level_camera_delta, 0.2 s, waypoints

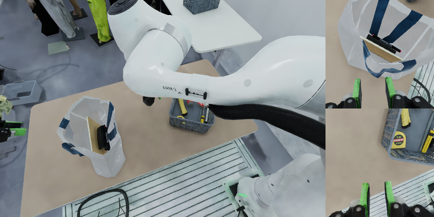R -32 488 350, 14 99 10, 99 -15 3, 19. L -455 435 187, 47 81 36, 77 -17 -62, 33. Camera 774, -1 86 51, 100 1 0

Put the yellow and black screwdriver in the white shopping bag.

R524499509497503499501 L500500500500500500501
